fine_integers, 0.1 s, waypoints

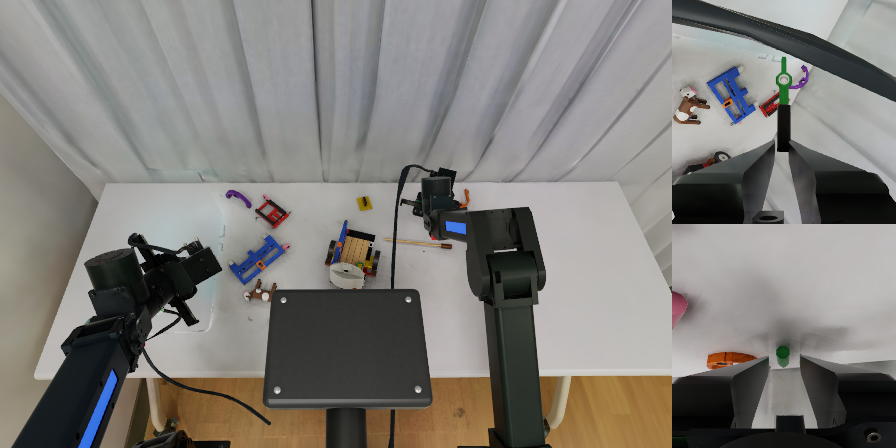R 596 -237 16, 68 -20 -70, 29 96 0, 29. L 325 290 212, 76 -9 -65, 61 44 65, 11. Camera 21 13 852, 52 1 -85, 2 -100 0
59647,-23670,1626,3427,23306,-1390,2897,32524,28984,21200,12641,19513,4779,1084

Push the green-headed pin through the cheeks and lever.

60251,-23860,1026,3395,23333,-1341,2996,32542,28976,21260,12737,19431,4640,0
